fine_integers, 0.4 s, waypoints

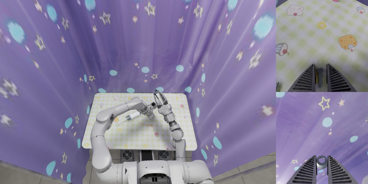R 567 -90 369, 86 39 34, -14 81 -58, 31. L 556 -85 21, 22 -35 -91, -80 -59 3, 32. Camera -117 48 1255, 62 1 -78, -2 -100 -3
56706,-9010,36858,-6349,10543,-2033,3055,55650,-8482,2098,25679,-12827,5373,3209

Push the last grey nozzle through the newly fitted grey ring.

56766,-8937,36859,-5959,10784,-1357,0,55734,-8448,1845,25696,-12898,5398,3205
